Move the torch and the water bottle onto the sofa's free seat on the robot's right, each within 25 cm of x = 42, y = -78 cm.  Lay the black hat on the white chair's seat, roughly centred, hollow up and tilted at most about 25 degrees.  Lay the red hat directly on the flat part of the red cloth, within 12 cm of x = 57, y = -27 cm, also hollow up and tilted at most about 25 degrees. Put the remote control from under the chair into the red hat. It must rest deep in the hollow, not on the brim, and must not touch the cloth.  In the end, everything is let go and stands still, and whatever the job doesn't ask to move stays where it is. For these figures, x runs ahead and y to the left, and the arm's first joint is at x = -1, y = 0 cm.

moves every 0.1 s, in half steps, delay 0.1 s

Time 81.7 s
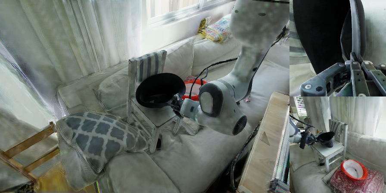C543 R519634378449546573524589461003e586490337

R510500505
R512500501
R510500497
R506498496
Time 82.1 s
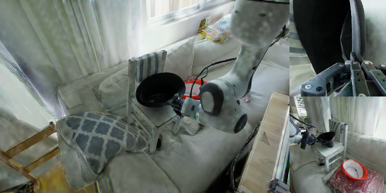C543 R520634379448545572524589462003e586490337

R502496496
R500496496
R500494498
R500494498
R500496498
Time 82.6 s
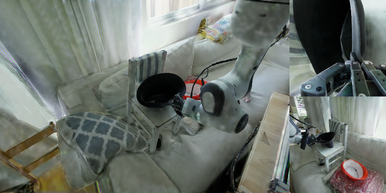C543 R520635379448546572524589461003e586490337

R500496498
hold
hold
hold
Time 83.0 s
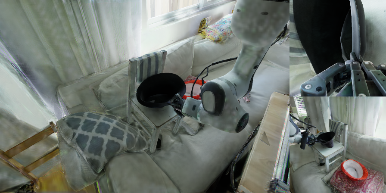C543 R520634379448546572525589461003e586490337

hold
hold
R500500500500502500540
R500500500500502500540
R500500498500502500540
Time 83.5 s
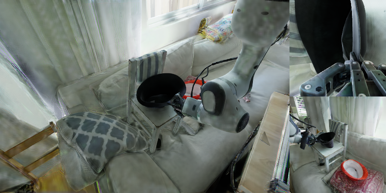C543 R520634379448546572525589461009e586489337

R502500498500502500540
R517494479500500498540
R529486460500500496540
R544496441503500488539
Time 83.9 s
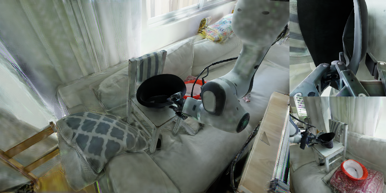C543 R521634378447547571525588461046e587489337

R553504430505498480530
R542506443507498481520
R537526451508496475511
R535544459510496471500
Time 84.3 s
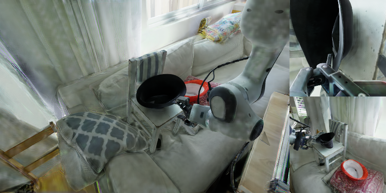C543 R527635368450551570532586460080e587487334

R533560460512494467500
R531582460509494463500
R527596462509492461500
R520602469509492461500
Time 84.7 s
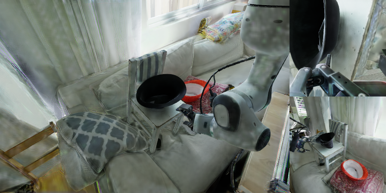C543 R532642362456555570546582465081e584490332

R512610475505492462500
R509616479503490462500
R505616484501490462500
R502620494501488462500
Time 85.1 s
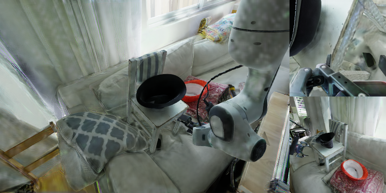C543 R535654357462561569562573470081e578498332

R500622502499486462500
R499622508497486464500
R493622517500484466500
R488622523502482470500
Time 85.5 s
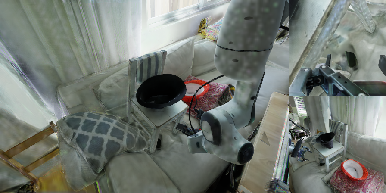C543 R536668356468568566575561474081e573508334

R484624529504480472500
R486606523504484478500
R482606527509482481500
R478606532511478483500
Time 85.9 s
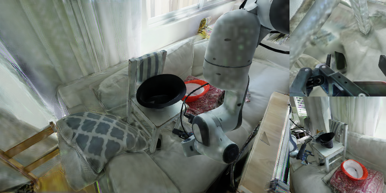C543 R534681360471571565584551481081e569520336

R475612538515474483500
R478598532513478487500
R476596532515478489500
R474590530517478491500
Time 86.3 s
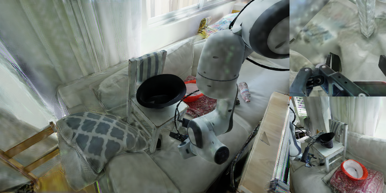C543 R532692365470569566588546491081e567531337

R474584530517478491500
R476578528518480493500
R481562519514484495500
R485554517514486497500
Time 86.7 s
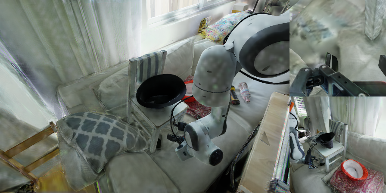C543 R529701369468567567591542501081e566541337

R487546517514486497500
R487542517514486497500
R489540515514488499500
R491538515514488499500
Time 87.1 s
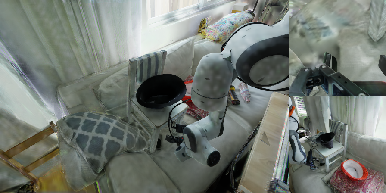C543 R527705371466565568591541506081e566546336

R493538513512488499500
R493536513512488499500
R495532512512490499500
R497528510510492499500
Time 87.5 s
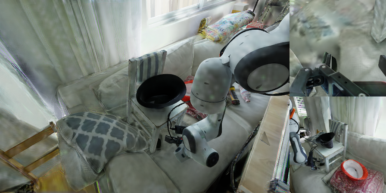C543 R526707372465563569591540510081e566549335

R498524506508494499500
R498520504508494499500
R500518504508494499500e499526480
R502518502508494501500
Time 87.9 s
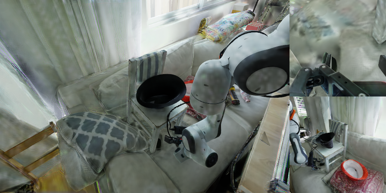C543 R525708373464563569591540511081e566551335

R504518502506496500500
R504516500506496502500
R502512502
R500506504
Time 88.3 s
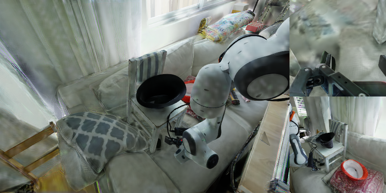C543 R526710373463561570591539515081e566553333

hold
hold
R500496500
R502496500
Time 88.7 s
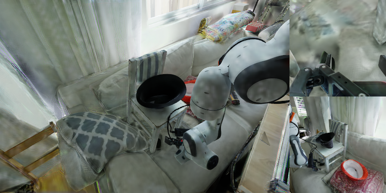C543 R526711373462560571591539516081e566555333

R502496498
R502496498
R502496498
R502496498
R502496498
R502496498
R502496498
R502496498
R502496498
hold
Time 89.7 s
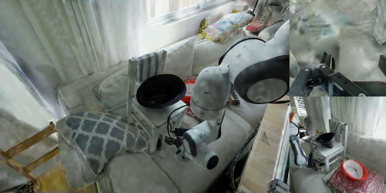C543 R526711373462560571591540515081e566555333

hold
hold
hold
hold
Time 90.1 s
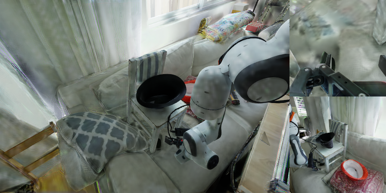C543 R526710373462560570591540515081e566554333

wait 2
R491516511502500500500
R484528523506500498500
R474542534508500497500
R471556544510498495500
R471564550510500495500
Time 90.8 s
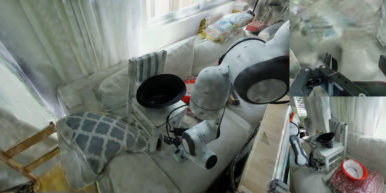C543 R523711375461559571590540516081e566556333

R472568552508502493500
R470566554502504494500
R468564556498506494500
R464556555490508495500
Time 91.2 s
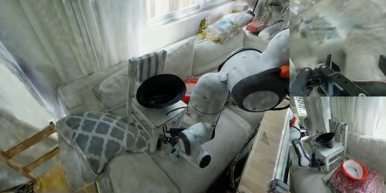C543 R518716380460556573590540519081e569564334

R461546551484510495500
R469538540486508495500
R472534530487506493500
R473532522491504493500
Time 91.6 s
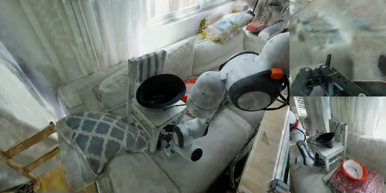C543 R513720386462560570590540515081e571569338

R475530514491504493500
R483530509493504492500
R488530507495504492500
R490532507495502492500
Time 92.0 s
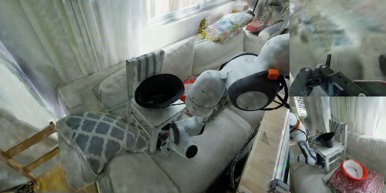C543 R509720387463562569591540513081e573571340

R488532507495502492500
R488528507495502492500
R493526509495502492500
R499524508496502494500
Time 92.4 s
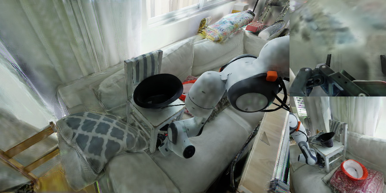C543 R506721387463563568591538514081e573573340

R503524510496502494500
R507524510496502494500
R507522508496502494500
R505522508496502494500
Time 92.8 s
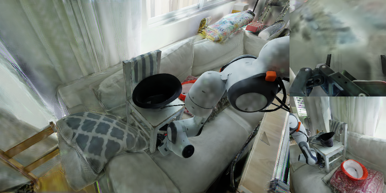C543 R506722387463564568592538514081e574573341

R503518508
R499512508
R498506504
R502506498
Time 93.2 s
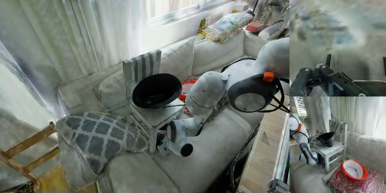C543 R506723389465565567592537512081e575575342

R508508493
R511508491
R512508493
R510506495
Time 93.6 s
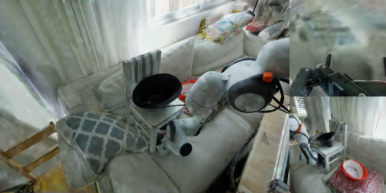C543 R505724389465565567592537512081e576576342

R506502498
hold
hold
R498494500
